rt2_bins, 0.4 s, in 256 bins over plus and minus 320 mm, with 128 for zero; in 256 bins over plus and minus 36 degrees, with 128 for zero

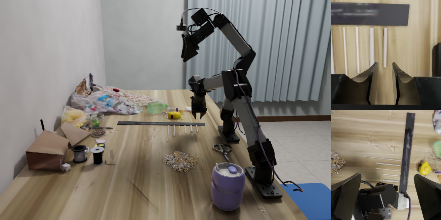R 249 -271 425, 78 -5 -62, 0 -100 7, 87. L 158 -308 89, -7 -67 -74, -100 9 1, 23. Camera 424 1114 597, -6 -95 -31, -100 6 0

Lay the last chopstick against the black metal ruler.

0 128 128 128 128 128 128 0 128 128 128 128 128 128 185
